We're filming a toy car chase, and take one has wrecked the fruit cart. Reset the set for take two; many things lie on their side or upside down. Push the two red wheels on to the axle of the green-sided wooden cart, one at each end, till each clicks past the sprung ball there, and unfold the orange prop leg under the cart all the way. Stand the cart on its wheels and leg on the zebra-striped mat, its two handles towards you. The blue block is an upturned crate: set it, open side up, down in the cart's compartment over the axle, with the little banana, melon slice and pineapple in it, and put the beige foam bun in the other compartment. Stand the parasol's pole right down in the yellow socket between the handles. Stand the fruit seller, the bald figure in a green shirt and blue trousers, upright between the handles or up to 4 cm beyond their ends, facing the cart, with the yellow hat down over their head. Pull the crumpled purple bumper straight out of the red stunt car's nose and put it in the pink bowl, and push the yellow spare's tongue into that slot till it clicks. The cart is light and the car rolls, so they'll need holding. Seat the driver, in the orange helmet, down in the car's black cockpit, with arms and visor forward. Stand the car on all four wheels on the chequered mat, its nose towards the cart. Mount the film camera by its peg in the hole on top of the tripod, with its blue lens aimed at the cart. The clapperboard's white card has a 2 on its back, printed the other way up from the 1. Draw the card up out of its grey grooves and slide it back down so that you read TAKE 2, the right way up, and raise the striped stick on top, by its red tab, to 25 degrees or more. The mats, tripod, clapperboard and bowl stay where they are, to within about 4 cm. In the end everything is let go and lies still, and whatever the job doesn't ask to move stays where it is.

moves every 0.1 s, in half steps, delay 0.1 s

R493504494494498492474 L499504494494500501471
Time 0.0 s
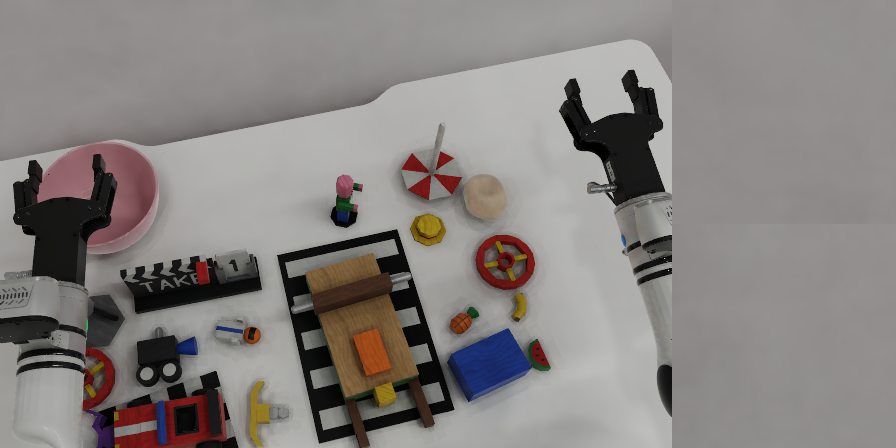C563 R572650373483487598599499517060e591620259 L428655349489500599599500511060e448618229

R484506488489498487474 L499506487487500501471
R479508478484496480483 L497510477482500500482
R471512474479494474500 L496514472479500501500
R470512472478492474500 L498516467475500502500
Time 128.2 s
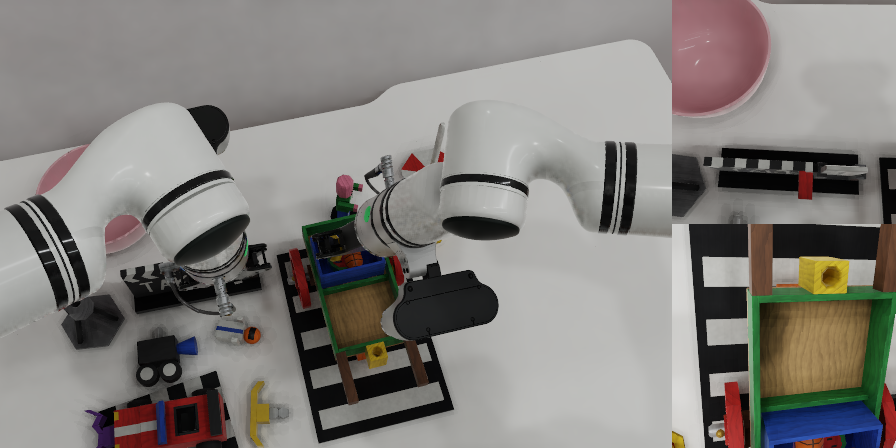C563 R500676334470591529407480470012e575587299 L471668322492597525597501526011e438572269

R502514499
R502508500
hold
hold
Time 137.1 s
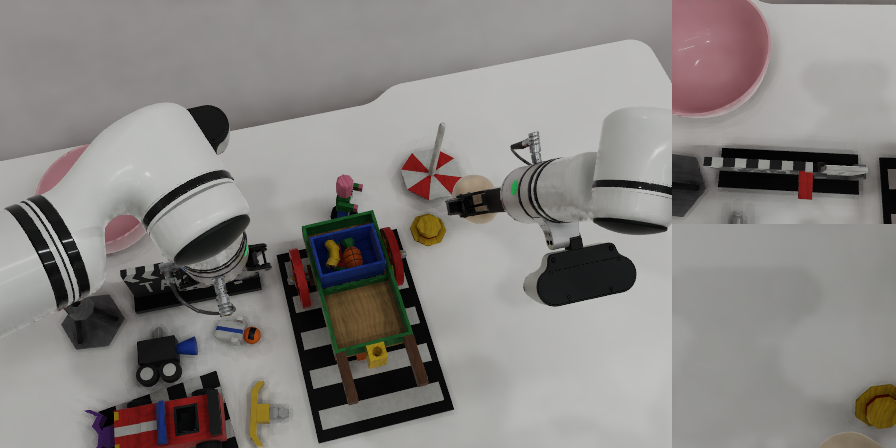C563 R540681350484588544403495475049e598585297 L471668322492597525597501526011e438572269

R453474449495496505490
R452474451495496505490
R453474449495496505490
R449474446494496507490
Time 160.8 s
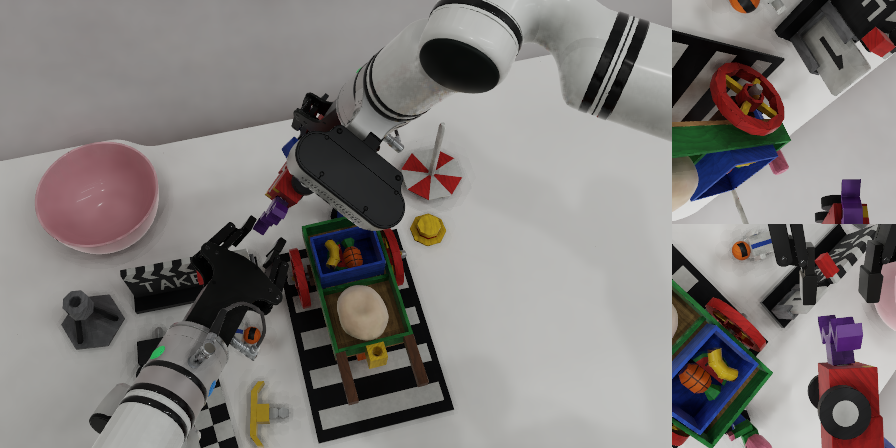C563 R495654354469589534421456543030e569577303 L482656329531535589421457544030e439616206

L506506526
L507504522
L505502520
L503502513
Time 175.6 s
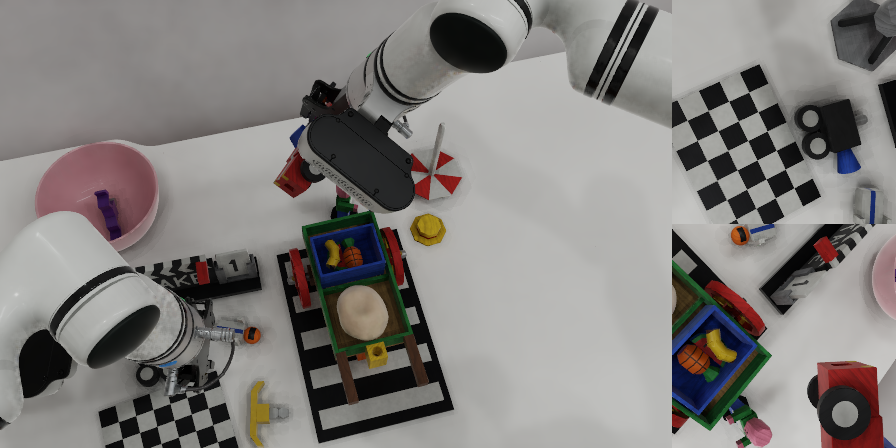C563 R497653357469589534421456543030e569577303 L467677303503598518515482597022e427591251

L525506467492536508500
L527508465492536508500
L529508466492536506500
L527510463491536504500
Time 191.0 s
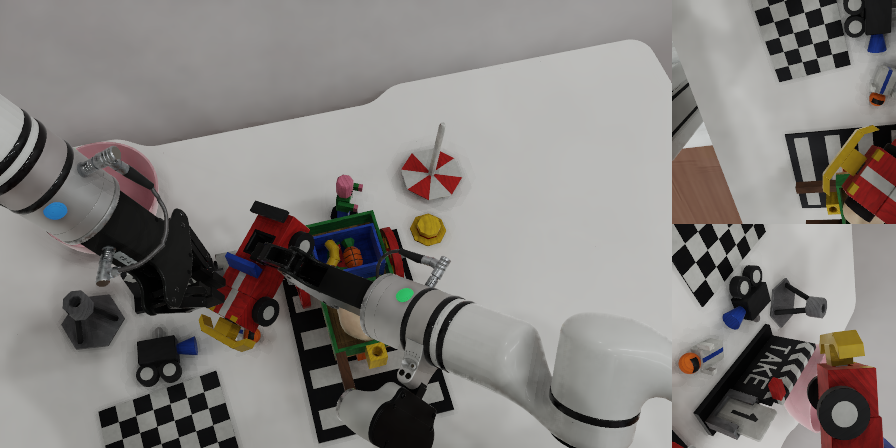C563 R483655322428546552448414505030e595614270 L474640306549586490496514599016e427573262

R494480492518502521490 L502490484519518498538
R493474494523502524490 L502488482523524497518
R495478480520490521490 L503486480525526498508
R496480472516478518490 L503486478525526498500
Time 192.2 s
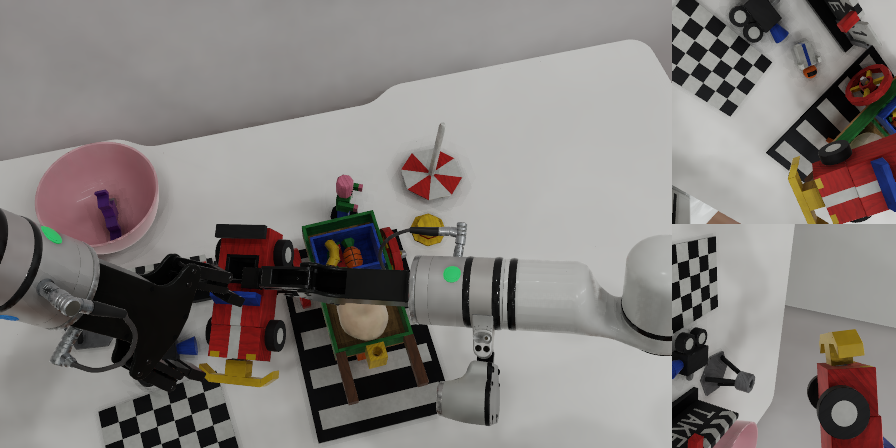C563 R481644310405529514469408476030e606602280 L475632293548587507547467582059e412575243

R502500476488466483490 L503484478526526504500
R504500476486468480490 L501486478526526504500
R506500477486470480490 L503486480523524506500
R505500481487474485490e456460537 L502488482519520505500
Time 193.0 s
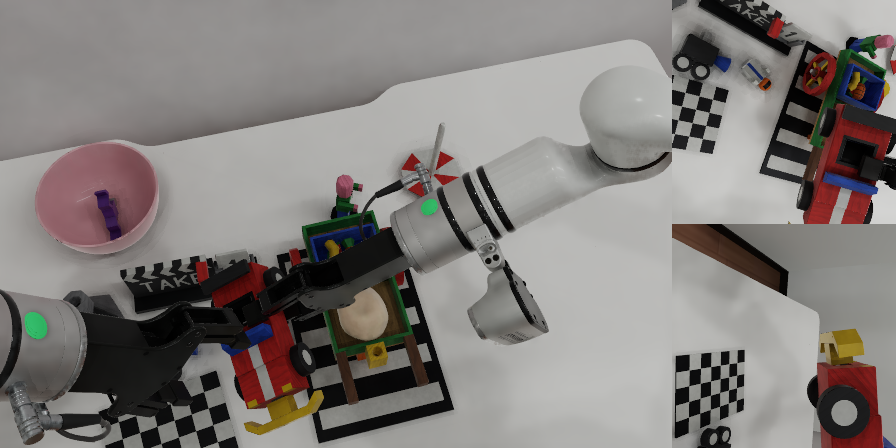C563 R483644302416547472458412478030e594582300 L476627286546587519571451551059e408576232

R498500489494490492490 L501496494508508502500
R498498491495492495490 L501496494508506502500
R501500488492490492490 L502494492510510502500
R498498493495492495490 L501496494506506501500
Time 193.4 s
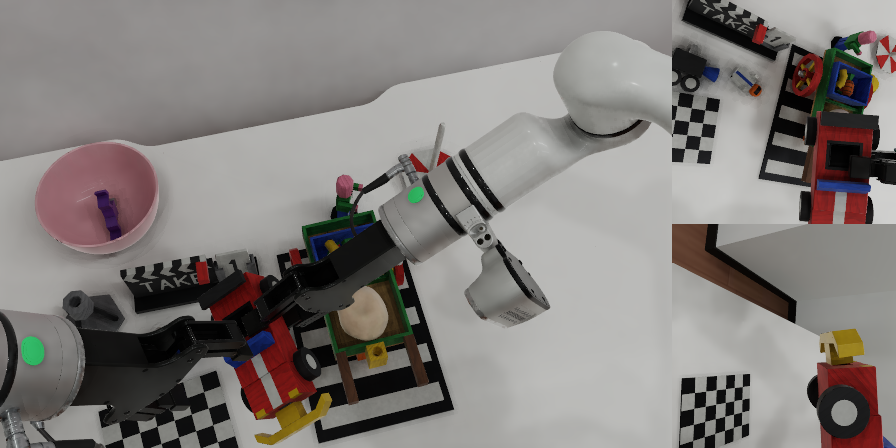C563 R484644299423551462454414478030e587579302 L476626284546586522576450540059e407576230

hold
hold
hold
hold
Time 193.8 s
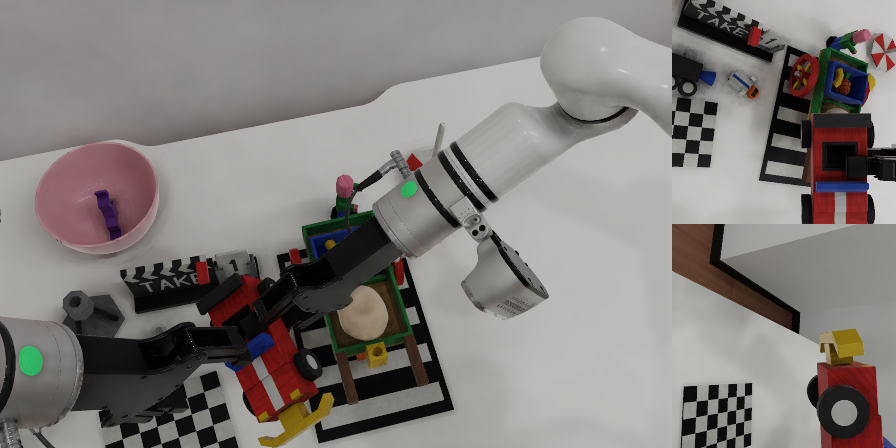C563 R483644299423551461454414477030e585579303 L476626284546586522576450540059e407576230

hold
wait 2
L506518508
L515536516
L520546519
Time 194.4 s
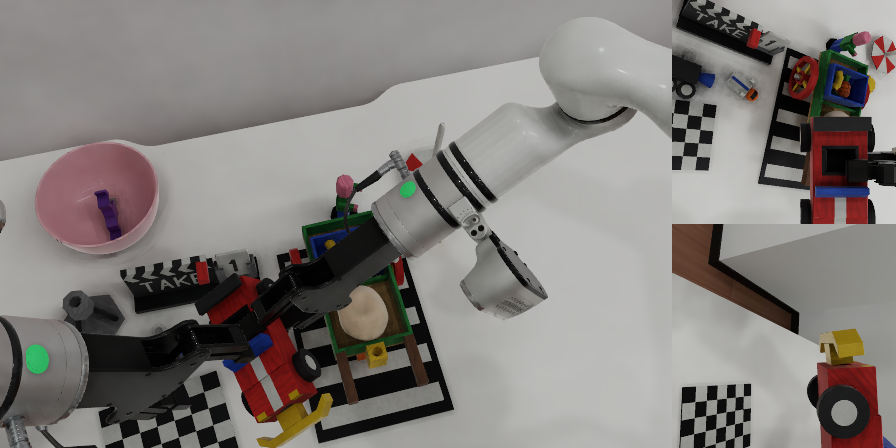C563 R483643299423551461454414478030e585579303 L477628285545586522576449540059e408577230

L522542520
L519534515
L516526510
L513522507
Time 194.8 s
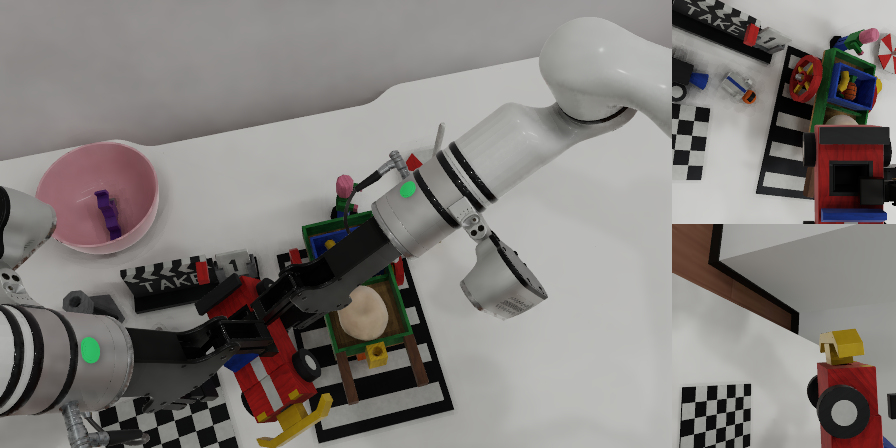C563 R483643299423551461454414478030e585579303 L481636289546586522576449540059e410583233

L511520505
L512516503
L508510502
L508510502
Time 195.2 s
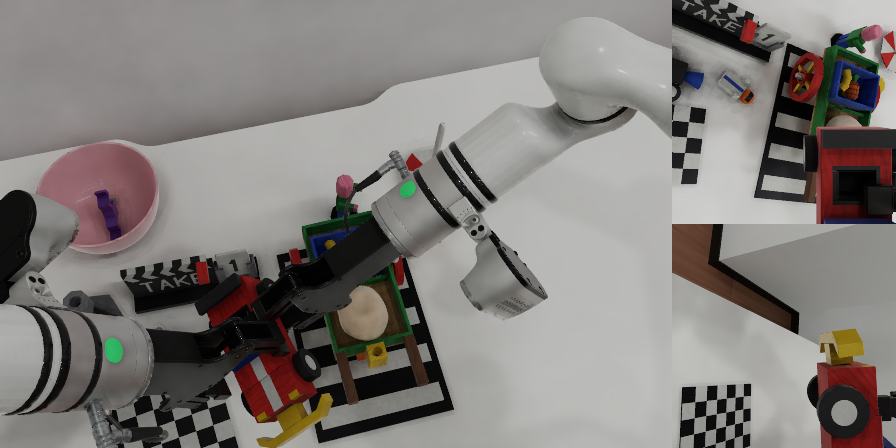C563 R483643299423551461454414478030e585579303 L482639289546586522576449540059e412585233

L507512504
L509514504
L507512504
L506508501
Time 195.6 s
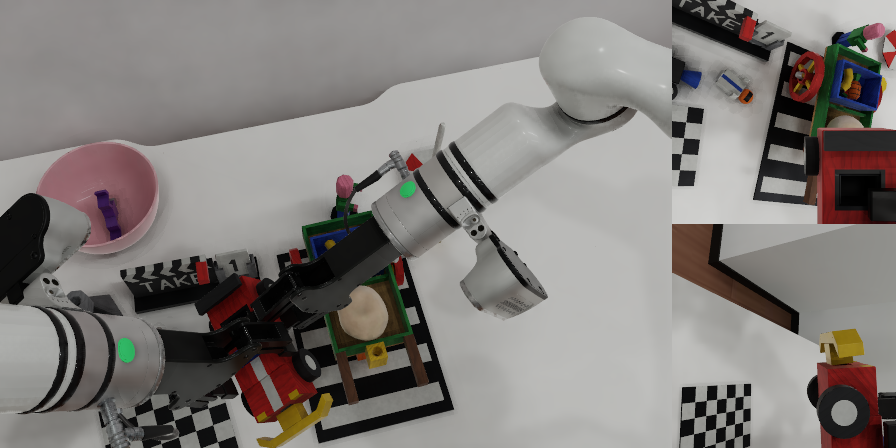C563 R483643299423551461454414478030e585579303 L483641290546586522576449540059e412586234

hold
hold
hold
L500500500500500500460
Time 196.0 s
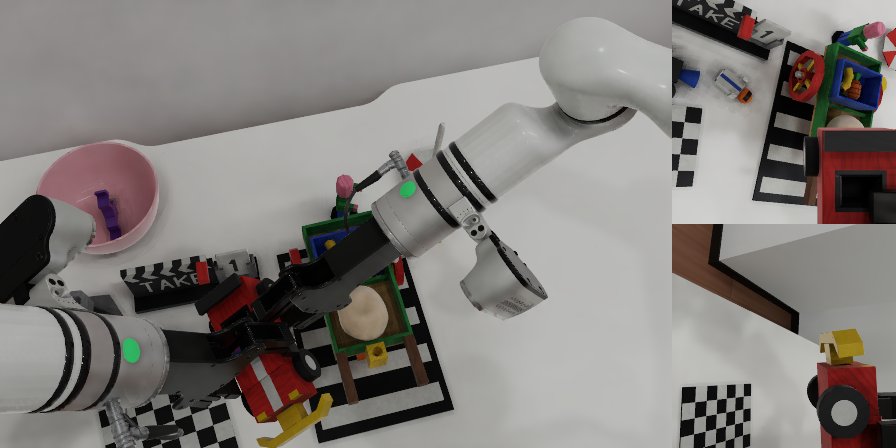C563 R483643299423551461454414478030e585579303 L484642290546586522576449540059e413587234

L500500500500500500460
L502500500500500498460
L502500500500500498460
L502498500500500500460
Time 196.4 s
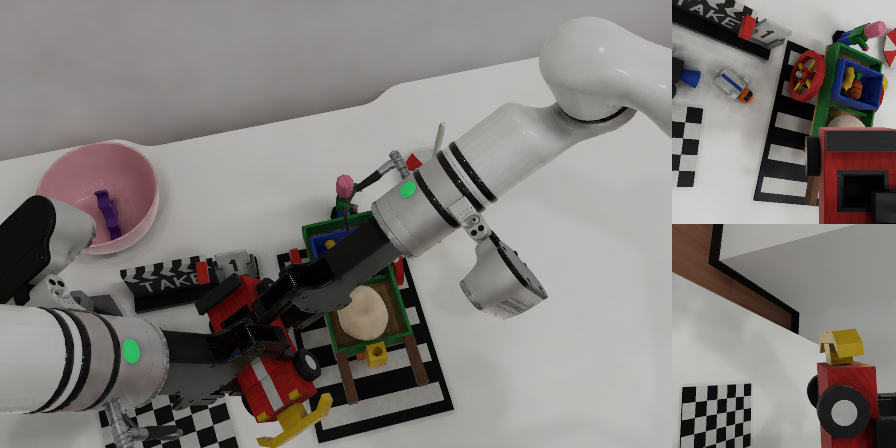C563 R483644299423551461454414478030e585579303 L484642290546586522576449540048e413587234

hold
hold
hold
hold
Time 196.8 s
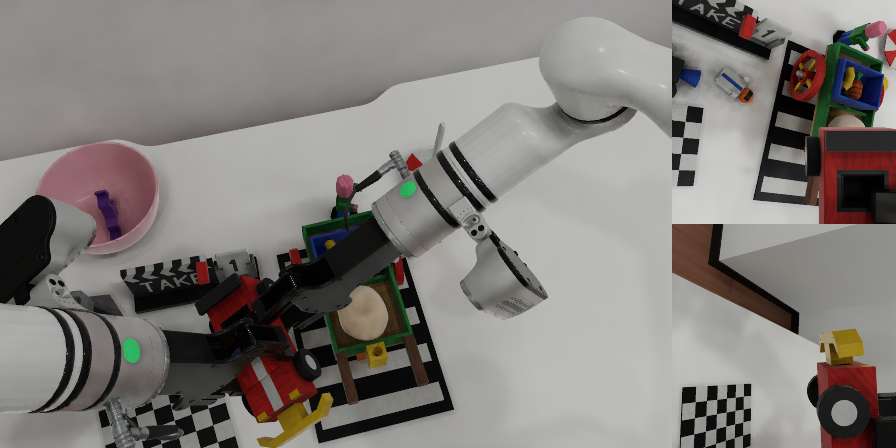C563 R483643299423551461454414478030e585579303 L484642290546586522576449540048e413587234

R500500500500500500514
R500500500500500500513
R500500500500500500512
L497502497
L497502497
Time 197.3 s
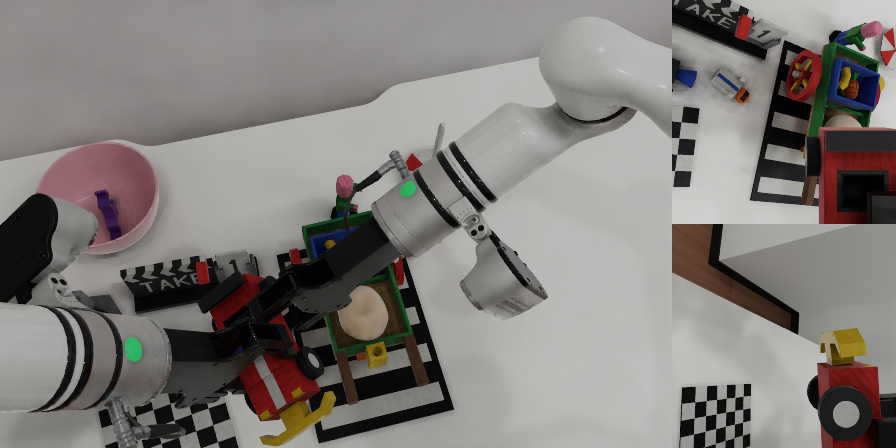C563 R483643299423551461454414478042e585579303 L484642290546586522576449540048e413587234

L496502499
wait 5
R520488511
R540476520
R547472528
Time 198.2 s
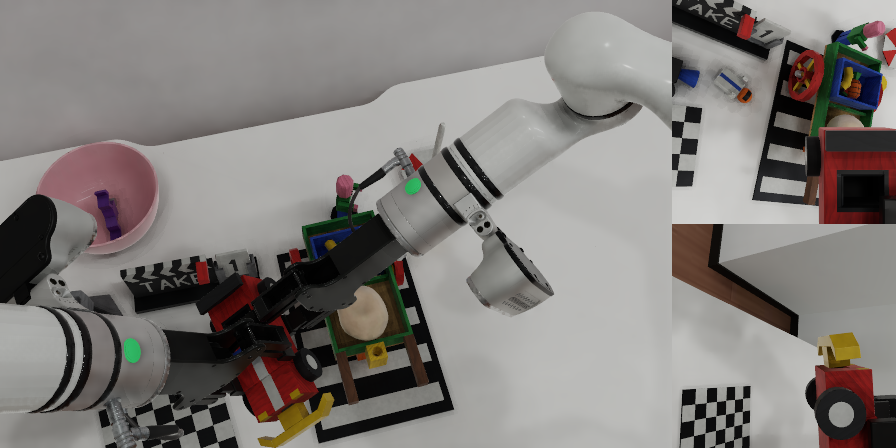C563 R485642300424551460454414478042e586578303 L484642290546586522576449540048e413587234

R542474523
R523486514
R508496508
L496508501496492499490
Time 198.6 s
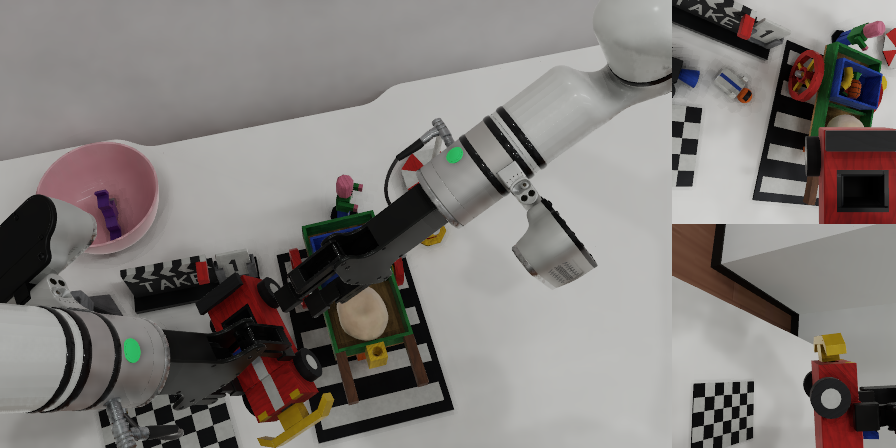C563 R492638303424551461454414478042e591575303 L484642290546586522576449540048e413587234

L490516500490484500490
L486524499485476503490
L484530498481472504490
L484530500481472504490
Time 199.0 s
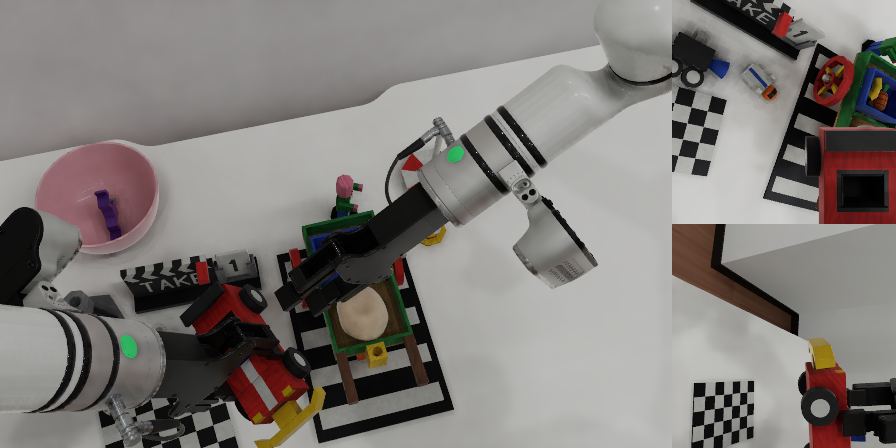C563 R492638303423551461454414478042e591575303 L481646290542588521570454555048e413587234

L484532500481470504490
L484532500483468504490
L484532498483468504490
L484532498483468504490
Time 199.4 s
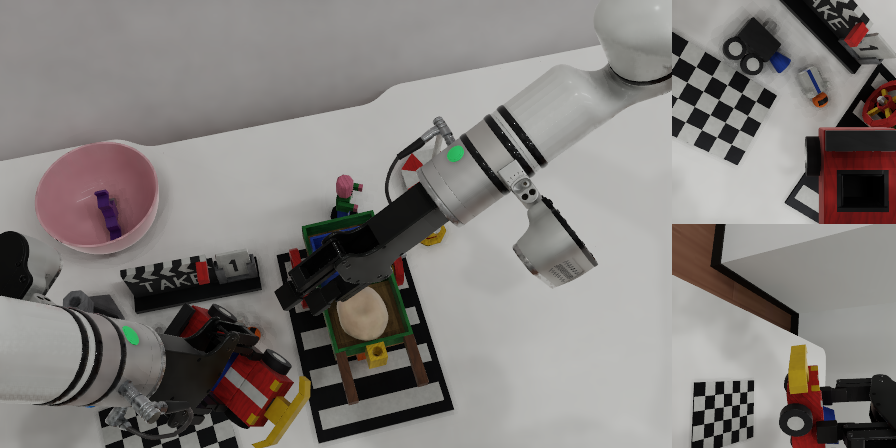C563 R492638303423551461454414478042e591575303 L476653290534592517553466578048e415589237

L484532500483468504490
L482532500485468504490
L482532500485468504490
L484534498485466504490
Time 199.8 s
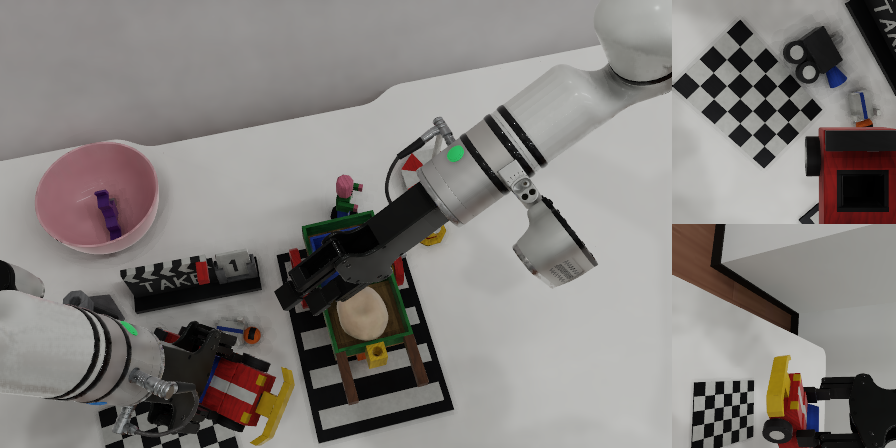C563 R492638303423551461454414478042e591575303 L472659291527595514532477592048e417591238

L484532500486466505490
L484532498486466507490
L482532500486466507490
L484532500488468507490
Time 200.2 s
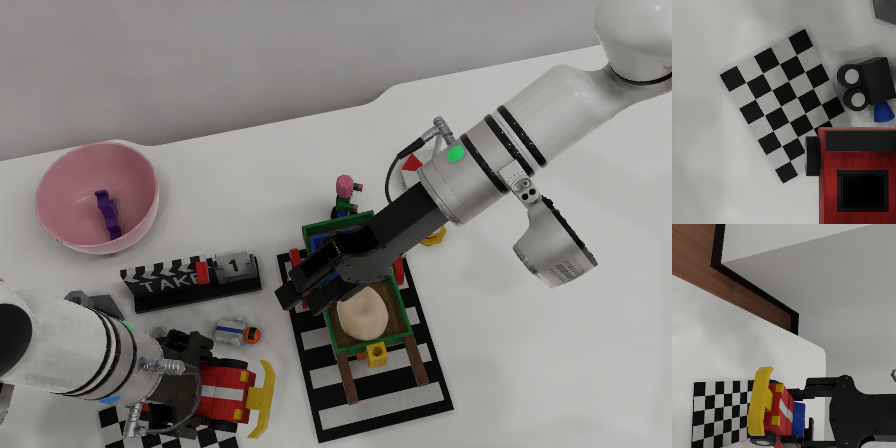C563 R492638303423551461454414478042e591575303 L468665291521597511510487599048e419593240

L482532500488466507490
L484532498488466507490
L484532500490466508490
L484532500492466508490
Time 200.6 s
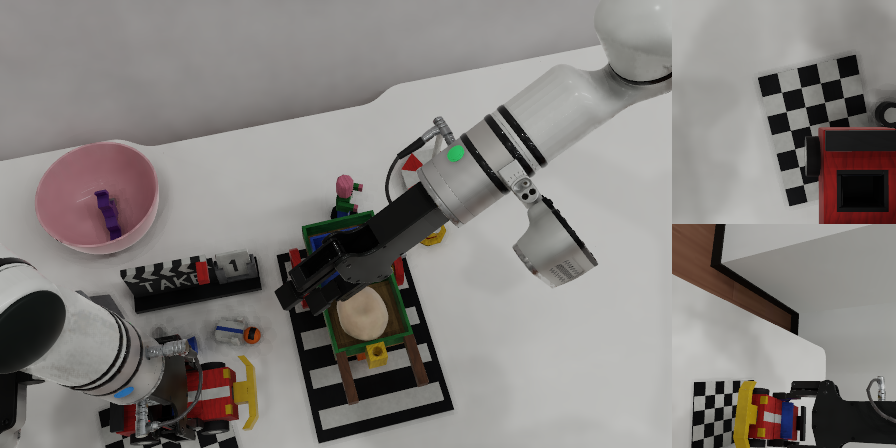C563 R492638303423551461454414478042e591575303 L464672291513599507484495599048e423595242

L484532498492466508490
L484534498492466508490
L484532500492466508490
L492520500495480505490
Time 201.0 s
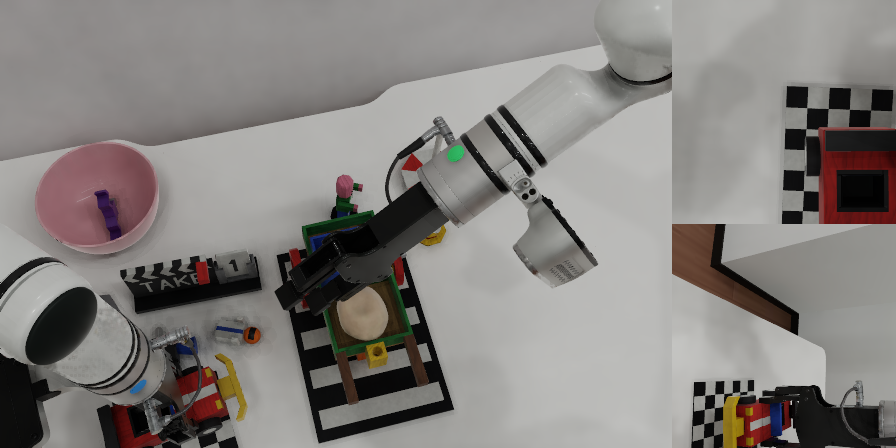C563 R492638303423551461454414478042e591575303 L459678291506600504459499591048e426598243

L494516499497484505490
L492518500497480505490
L492518498495482505490
L496514501497490503490
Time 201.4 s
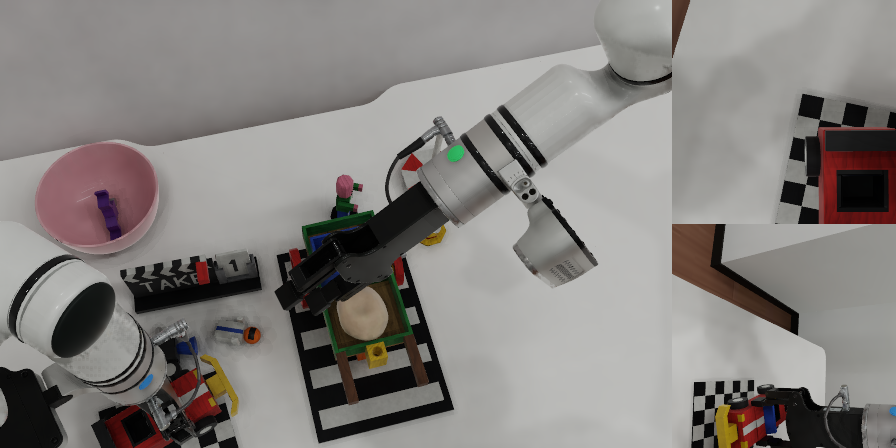C563 R492638303423551461454414478042e591575303 L457682291502600501444500583048e429600244

L500514500500496502490
L500514500500496502490
L500516498500494502490
L500514500
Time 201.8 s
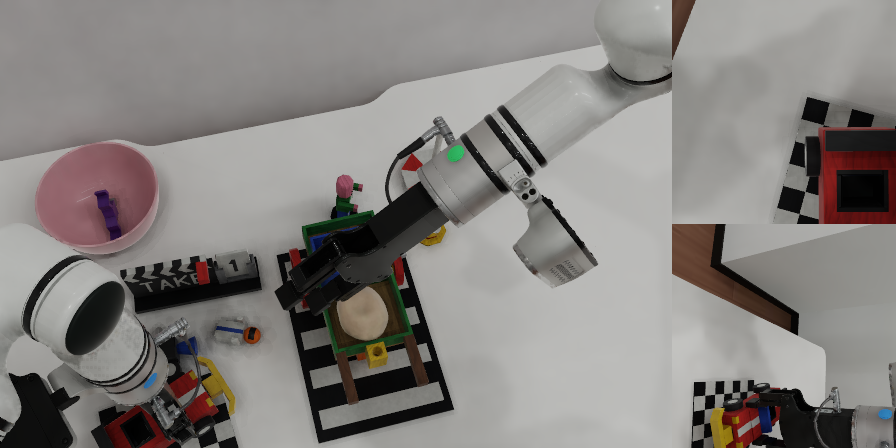C563 R492638303423551461454414478042e591575303 L456685291500600501441499581048e430601245

L502510499
L502504499
hold
hold
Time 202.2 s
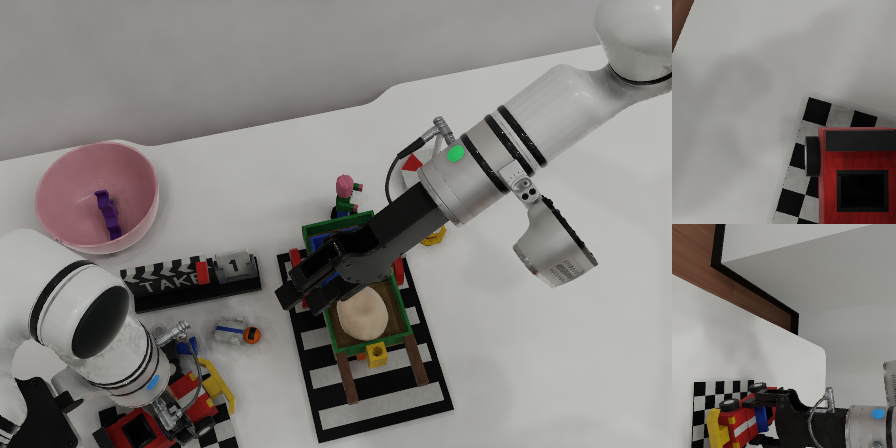C563 R492638303423551461454414478042e591575303 L456686291500600501440499580048e430601245

hold
L502506500
L501512502498500500490
L501510502
L503510503
L504512501
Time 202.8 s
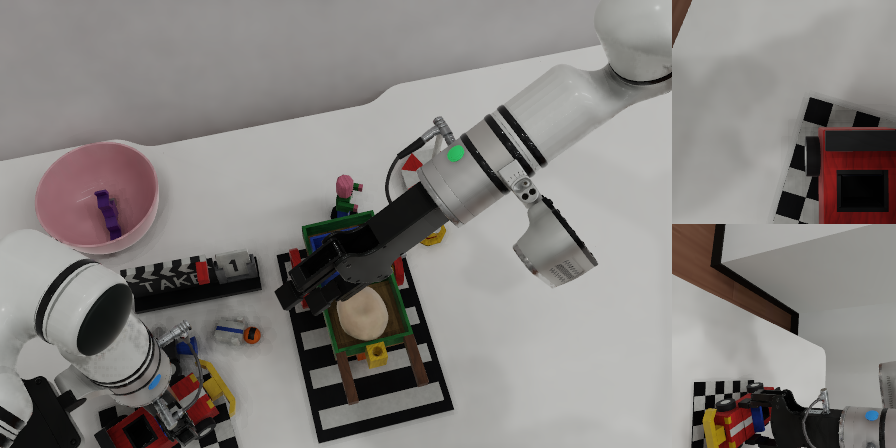C563 R492638303423551461454414478042e591575303 L456688291500600500440500580048e431602245

L502510500
L500510500
L500514500
L500510498
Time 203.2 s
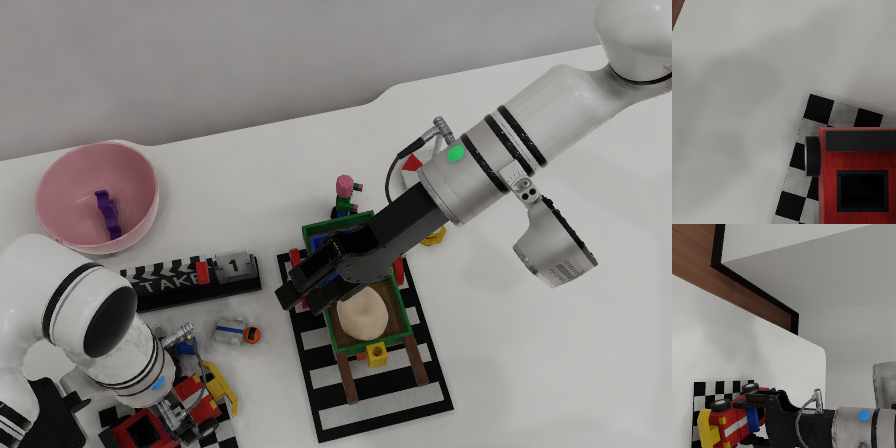C563 R492638303423551461454414478042e591575303 L456690291500600500440500580048e432602245

L500510498
L500512500
L502510499
L502504499
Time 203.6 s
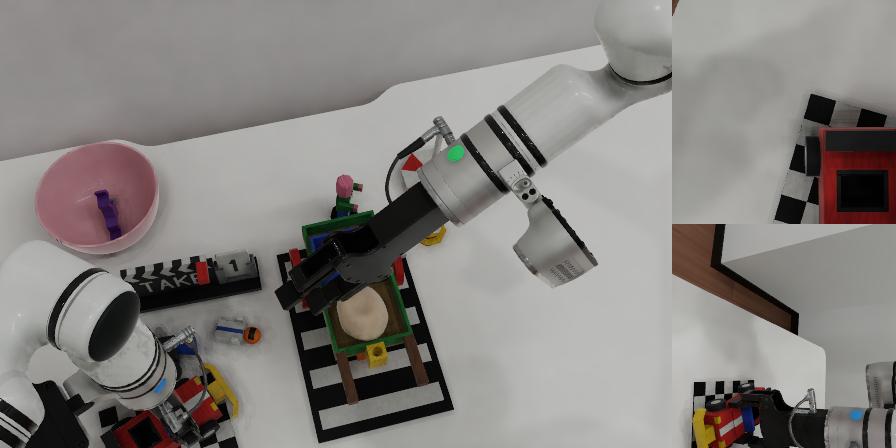C563 R492638303423551461454414478042e591575303 L456692291500600500440500580048e432603245

hold
hold
hold
L500502500500500500514
L500502500500500500512
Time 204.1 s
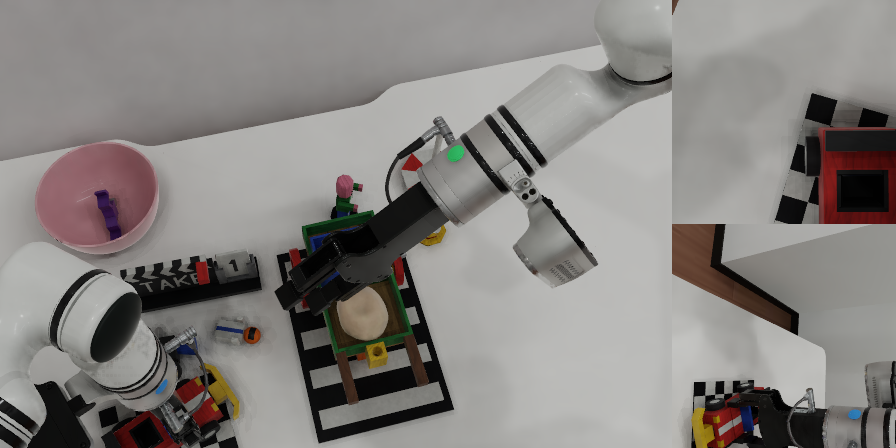C563 R492638303423551461454414478042e591575303 L456692291500600500440500580048e433603245

L500502500500500500511
hold
hold
hold
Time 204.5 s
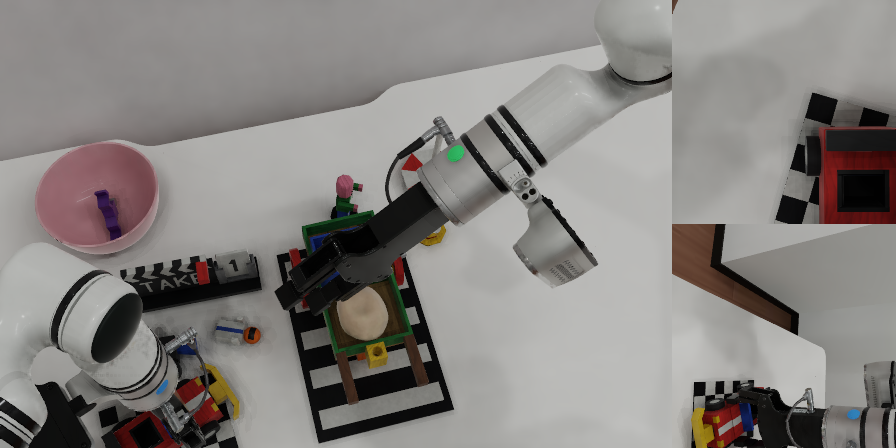C563 R492638303423551461454414478042e591574303 L456693291500600500440500580059e432603245

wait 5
R510490502 L500474500
R519478505 L500450500
R531466508 L505442514500510500500
R537460509 L511450523500520498500
R539460509 L520468536503528497500
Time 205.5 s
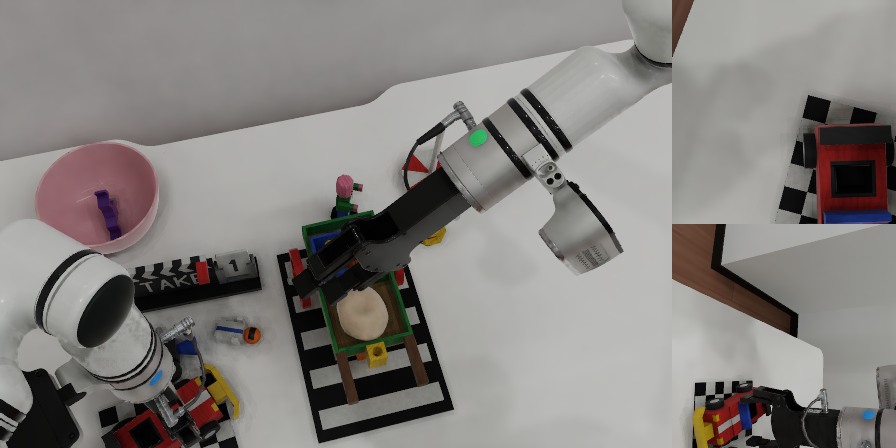C563 R497633305423551461454414478042e595571303 L457685292500600499445501583059e431600247

R535462509 L523486541505534495500
R527470507 L526494544505536495500
R519476505 L529494540505536497500
R510488500 L529494542505536497500
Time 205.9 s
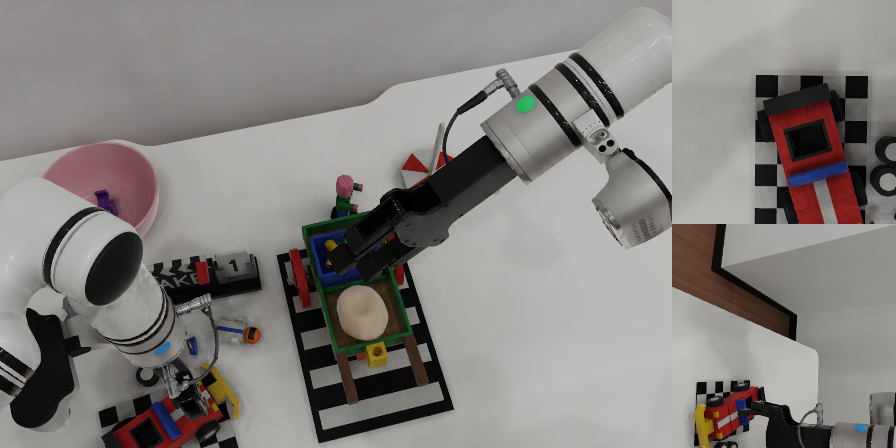C563 R503626307423551461454414478042e599567302 L462682299503600502467499594059e433597252

R502496499 L529494542505536495500
L527494540505534495500
L526494535503528497500
L521496526502520499500
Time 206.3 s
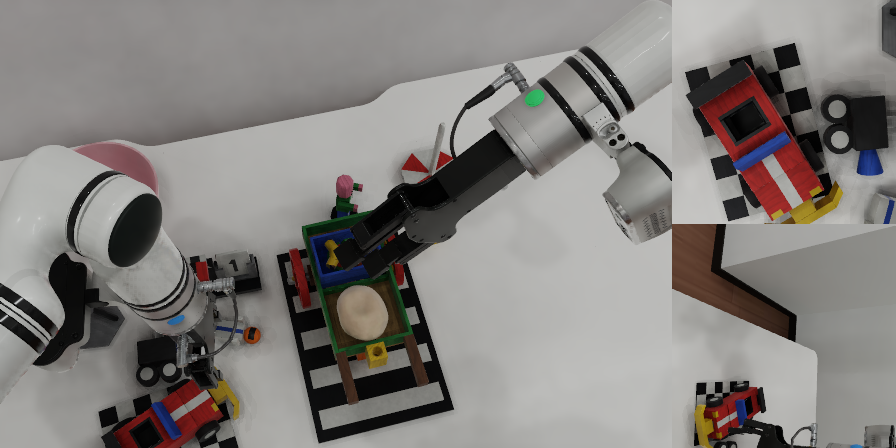C563 R504625307423551461454414478042e600566302 L468681308507600504495497600059e437594258

L517496523502516499500
L514496518502516499500
L512496517502514499500
L511496515502512499500
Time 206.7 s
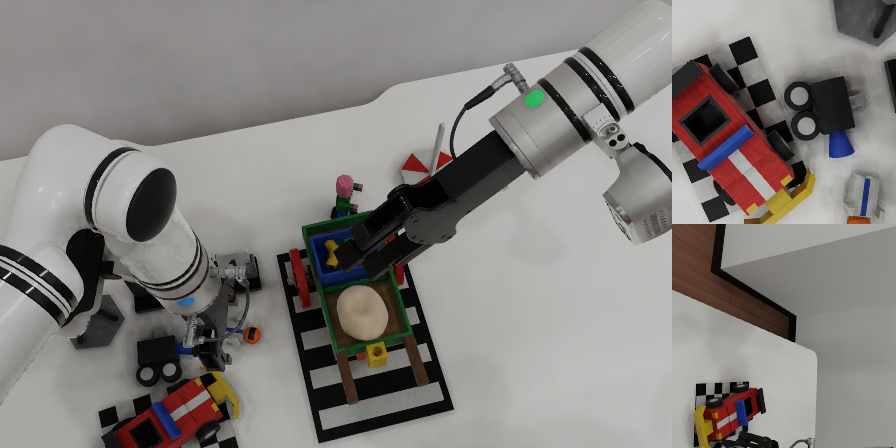C563 R504625307423551461454414478042e600566302 L470681312508600504507495600059e440592261

L509496513502508499500
L512496511502510499500
L511496513502512499500
L511496513502510499500
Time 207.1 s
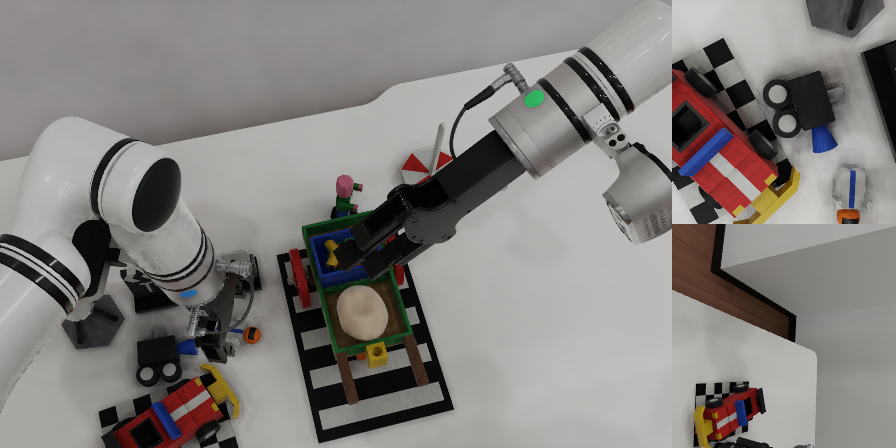C563 R504625307423551461454414478042e600566302 L471680314509599505514494599059e441592262

L506498508
L505498503
L503498503
L503498503
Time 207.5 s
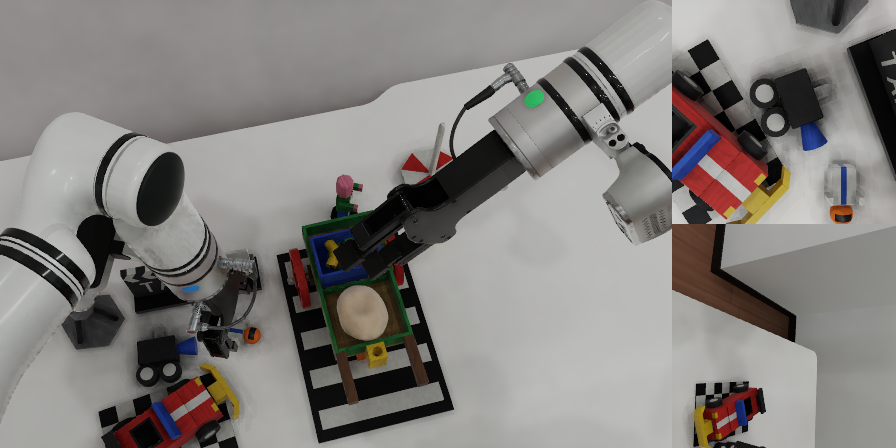C563 R504625307423551461454414478042e600566302 L472680315509599505517493598059e442591263

L504498501
L504496501
hold
hold
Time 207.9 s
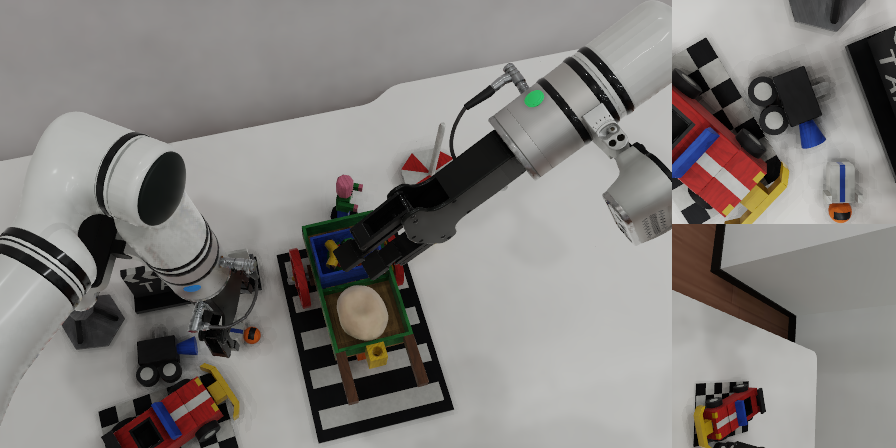C563 R504625307423551461454414478042e600566302 L472680315510599506517493598059e442591263

hold
hold
L495520505500500500487
L488540505500500500487
L488550505500498500491
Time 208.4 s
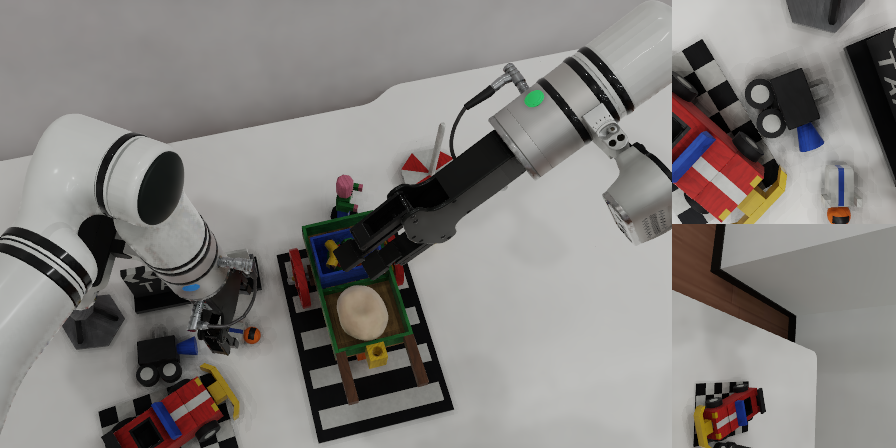C563 R504625307423551461454414478042e600566302 L472682316510599506517493598051e443592263

L489548503
L492540500
L498532501
L502528500
